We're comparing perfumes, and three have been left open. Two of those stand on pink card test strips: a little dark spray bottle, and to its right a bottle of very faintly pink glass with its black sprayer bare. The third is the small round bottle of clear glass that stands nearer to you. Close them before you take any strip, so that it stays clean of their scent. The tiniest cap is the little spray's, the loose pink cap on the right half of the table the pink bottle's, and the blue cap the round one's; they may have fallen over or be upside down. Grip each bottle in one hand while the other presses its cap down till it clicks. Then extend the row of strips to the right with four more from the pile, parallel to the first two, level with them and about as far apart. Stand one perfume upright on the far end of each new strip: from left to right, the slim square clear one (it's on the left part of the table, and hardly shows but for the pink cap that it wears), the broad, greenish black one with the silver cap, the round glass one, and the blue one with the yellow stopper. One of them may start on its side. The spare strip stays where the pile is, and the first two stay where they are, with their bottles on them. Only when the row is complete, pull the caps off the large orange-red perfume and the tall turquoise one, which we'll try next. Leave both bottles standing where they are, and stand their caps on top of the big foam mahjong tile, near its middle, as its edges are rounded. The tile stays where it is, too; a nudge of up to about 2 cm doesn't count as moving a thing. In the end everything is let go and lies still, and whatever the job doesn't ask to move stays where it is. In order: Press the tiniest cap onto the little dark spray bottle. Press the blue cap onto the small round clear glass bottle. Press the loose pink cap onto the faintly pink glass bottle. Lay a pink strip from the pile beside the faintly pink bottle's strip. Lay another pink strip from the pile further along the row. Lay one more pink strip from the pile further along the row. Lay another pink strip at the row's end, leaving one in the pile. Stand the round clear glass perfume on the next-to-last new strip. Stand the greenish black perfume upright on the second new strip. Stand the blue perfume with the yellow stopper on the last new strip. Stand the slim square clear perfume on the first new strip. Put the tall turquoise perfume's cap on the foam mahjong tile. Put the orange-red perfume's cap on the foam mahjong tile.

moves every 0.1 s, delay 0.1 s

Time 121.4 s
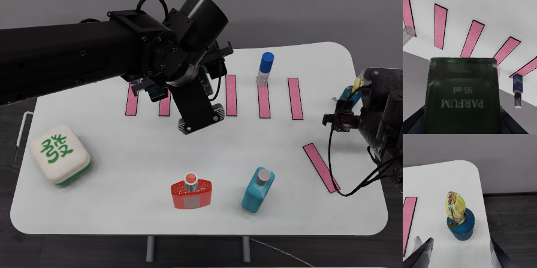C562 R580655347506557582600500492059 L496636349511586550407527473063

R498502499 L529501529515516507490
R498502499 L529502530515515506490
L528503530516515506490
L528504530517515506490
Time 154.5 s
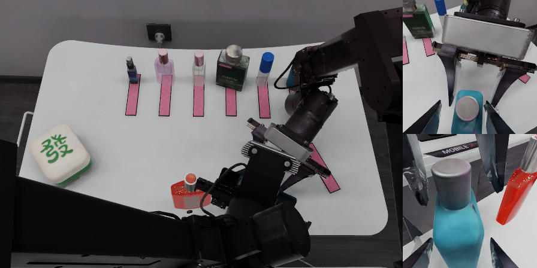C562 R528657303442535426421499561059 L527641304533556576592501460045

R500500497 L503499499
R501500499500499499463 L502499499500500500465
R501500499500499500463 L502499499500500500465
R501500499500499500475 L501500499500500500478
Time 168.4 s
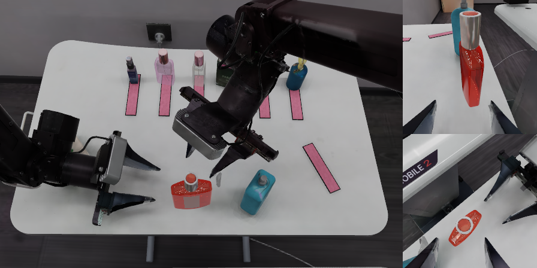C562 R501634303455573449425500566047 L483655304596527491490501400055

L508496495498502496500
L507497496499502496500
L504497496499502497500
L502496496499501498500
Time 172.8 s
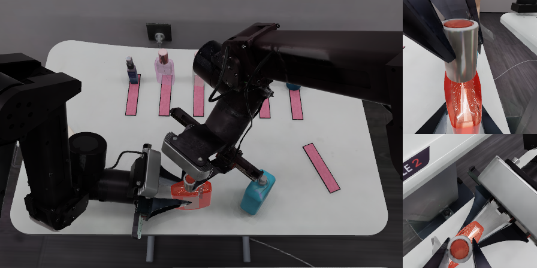C562 R497642299454572448425500567022 L497658300598521496496499400029

L499506501498498503490
R499497500500500501490 L498509501497497504490
R497493499500500502490 L497511502496496505490
R495489498499500504490 L497513502495496506490
R494485497498500505490 L496516502494495507490
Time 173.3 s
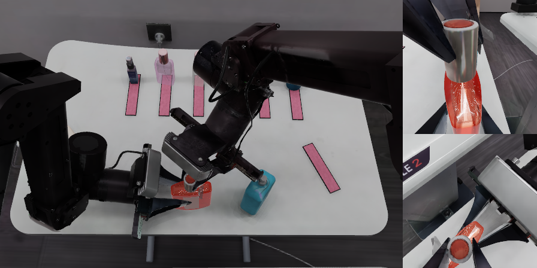C562 R497642299454572448425500567022 L498658300598521496496499400029

R496481498499500504490 L495519502493494508490
R497476498499500502490 L494521502492493509490
R499472498500500501490 L494520502492493509490
R500469498499500500490 L494520501492493509490
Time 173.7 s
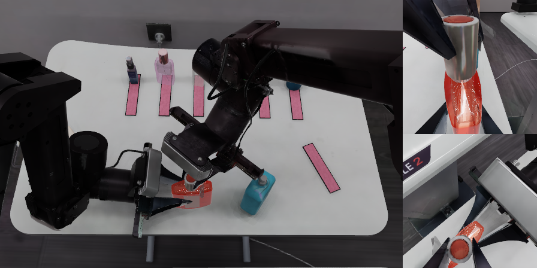C562 R497642299455574449425500566022 L498658301598521496496500400029

R500471498 L494520501492493509490
R500476498 L494520501492494509490
R499480498 L494520501492494508490
R500484499 L494520501492494508490
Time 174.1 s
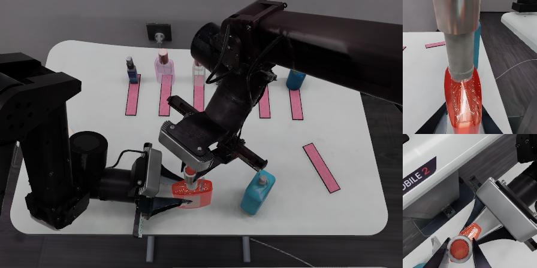C562 R497634299456574449424500566022 L498658301598521496496500400029

R502485500 L494520501492494508490
R503485501 L494520501492494509490
R503485501 L493520501492494509490
R502487501 L493520501492494509490
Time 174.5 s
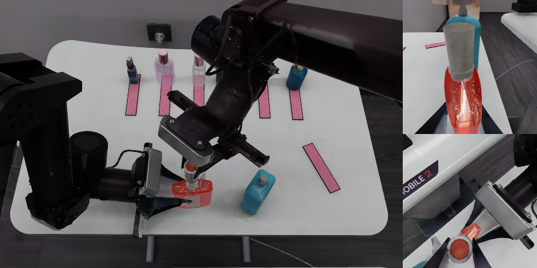C562 R498630300456574449425501566022 L498658301598521496496500400029

R501490499 L494520500492494509490
R500492498 L494520500492494509490
R500492499 L493520501492493509490
R500493499 L493520501492493509490
R500493499 L493520501492493509490
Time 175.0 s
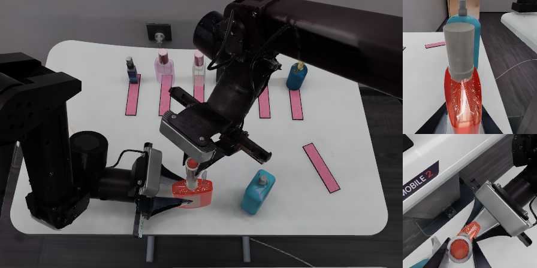C562 R498629300456574449425501566022 L498658301598521496496500400029

R500494499 L493520501492494509490
R500496500 L493520501492494509490
L494520500492494509490
L494520500492494508490
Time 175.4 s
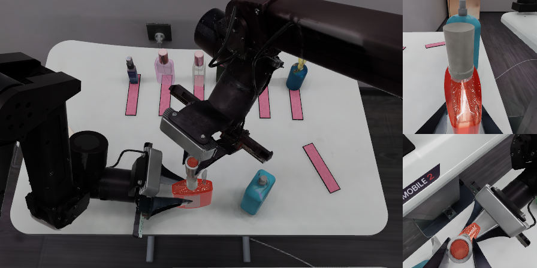C562 R498628300455573449425501566022 L498658301598521496496500400029

L493520501492493508490
L493520501492494508490
L493520501492494509490
L494520500492494509490
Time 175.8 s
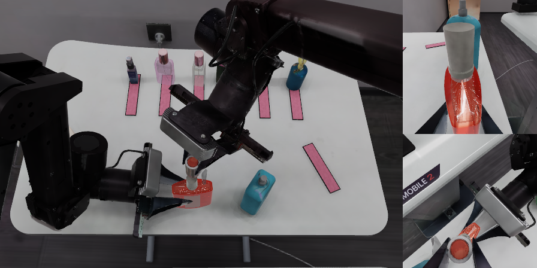C562 R498628300455573448425501566022 L498658301598521496496500400029

L494520500492494509490
L493520501492494509490
L493520501492494509490
L493520500492494509490
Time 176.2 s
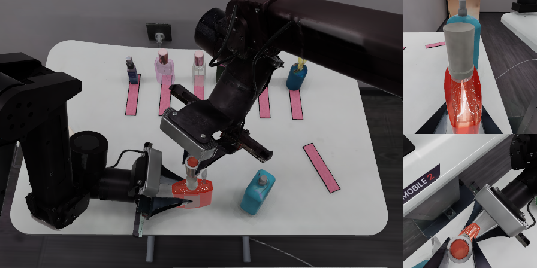C562 R498628300455573448425501566022 L498658301598521496496500400029

L494520500492494509490
L494520500492494509490
L495515500494495506490
L496510501496496504490
L497506500497497503490
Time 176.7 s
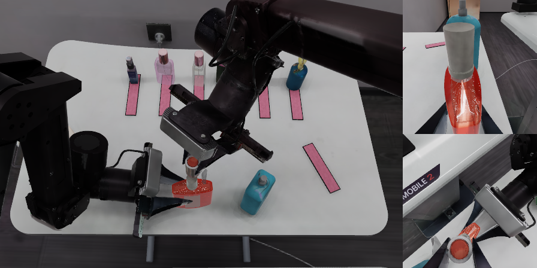C562 R498628300455573448425501566022 L498658301598521496496500400029

L499502500498499502490
L499501500498499501490
L499500499499500500490
hold
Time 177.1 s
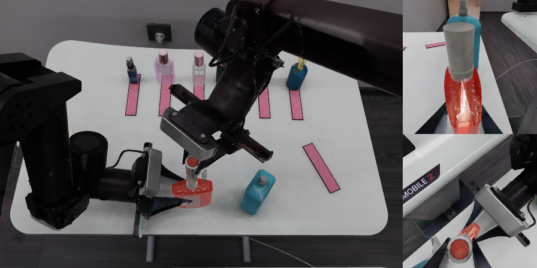C562 R498628300455573448425501566022 L498658301598521497496501400029

hold
L499500498498500501527
L499500498499500500527
L500499497499501500518
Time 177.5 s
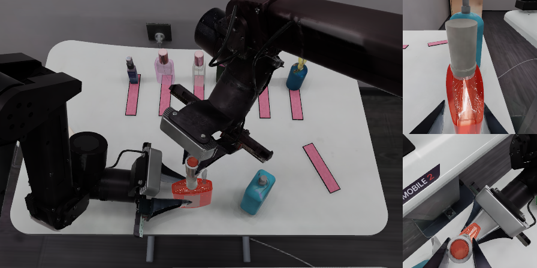C562 R498628300455573448425501566022 L498658301597522498498500400044

L500497497
L500498497
L501498498
hold
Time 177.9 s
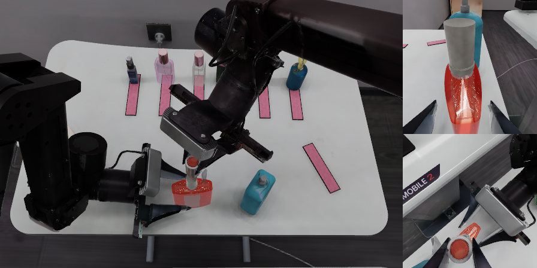C562 R498628300455573448425501566022 L497658301597522498498500400054

hold
hold
L492498500
L483496501
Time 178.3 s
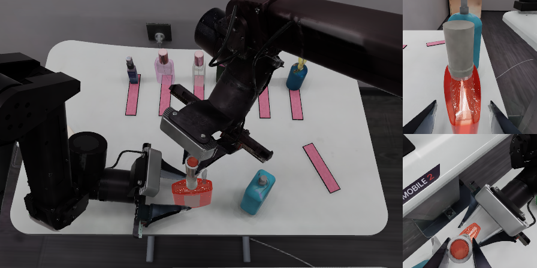C562 R498628300455573448425501566022 L498658301598522497497500400054

R492497501501503500490 L472493502
R483494501502506501490 L467491502
R472493504503510500490 L467486501500497505500
R465493506503514499490 L468484501499493509500
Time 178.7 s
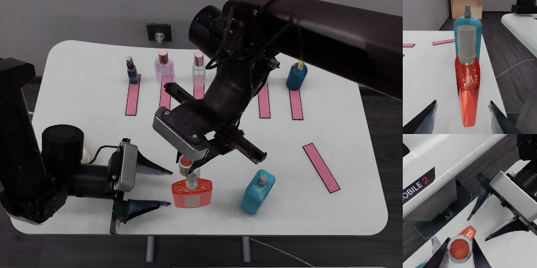C562 R494626300453574452428499569022 L487654302597522499499500400054

R462497509503517498490 L468487494497491512500
R462501513503518497490 L467493489495489514500
R463506516503520497490 L466497484495489514500
R464511517502521496490 L464501484495489514500
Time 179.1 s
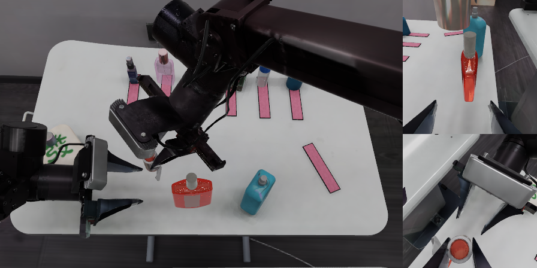C562 R481624302446576463441498581022 L475646300593534510511499401054

R465516518502521496490 L462504487496488512500
R465517520502522496490 L462504490496487511500
R464516521502523498490 L462502495497486508500
R464515521502523500490 L461500499498485506500
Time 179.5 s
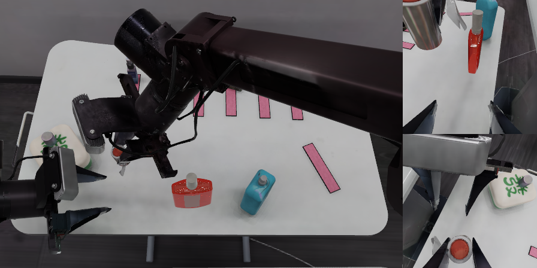C562 R468630306443579478462499593022 L461645297585547524528499404054

R463513521502523501490 L463498502500485504500
R463511521502524502490 L464494506502485502500
R462510521502524504490 L465491508503485501500
R462510521501524505490 L466489508504485500500
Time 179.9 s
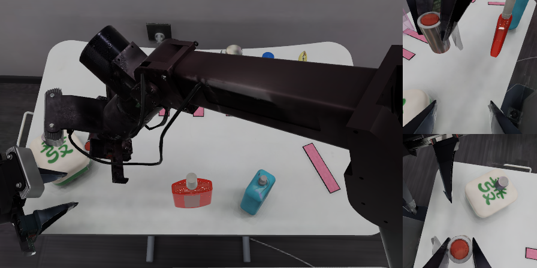C562 R455635311439579494488498599022 L446644299575551543549502413054

R462510522501524506490 L467487508504486499500
R463509521501524506490 L468486507504486499500
R466512520501523507490 L468485506504486499500
R469514518501521507490 L468484505504486499500
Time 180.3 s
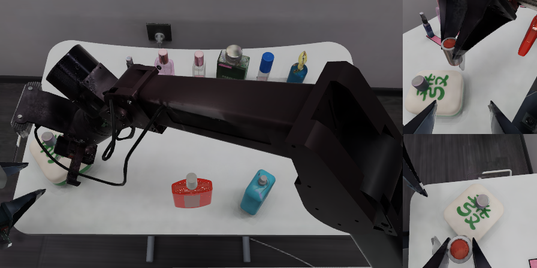C562 R442640316436576510514499599022 L433640302563549560566507425054

R481517514501514505490 L468482504502487500500
R490518510502508504490 L469480503501488500500
R496510508502504503490 L470478502498488499500
R497504507502503502490 L474479502497489498500
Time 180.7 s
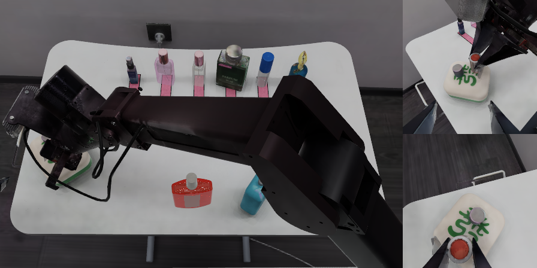C562 R436647318435574518527501596022 L419634304550548572578510438054

R498499506502503501490 L483486501497493498500
R497499506503502501490 L488488500495495498500
R497499506503502501490 L489487499493495498500
R497499505503502501490 L489487500493495498500
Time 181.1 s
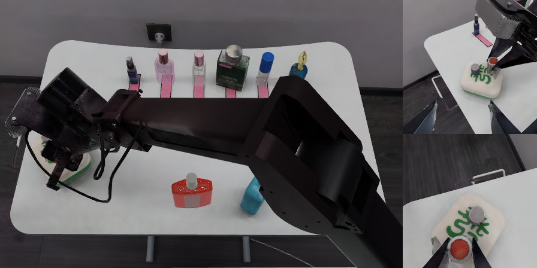C562 R436648319435574518528501596022 L412627305544550575583509445054

R498499504 L492490499494496498500
R498498502 L495494499496497498500
L497495499496497498500
L497494500495498498500
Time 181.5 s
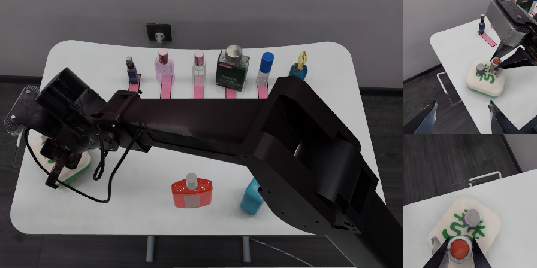C562 R436648320435573521529499596022 L410624305542553574585506448054

L497493500495498499500
L498493500495498499500
L498494500495498498500
L498494500496498498500
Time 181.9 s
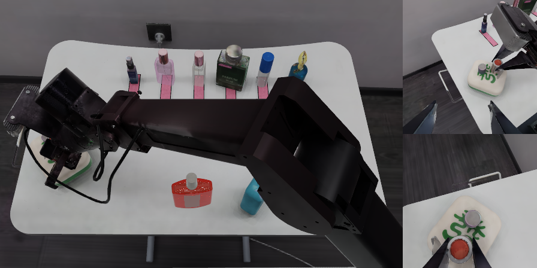C562 R436648320435573521529499596022 L408621306540556573587504450054

L499497499497499499500
hold
hold
hold
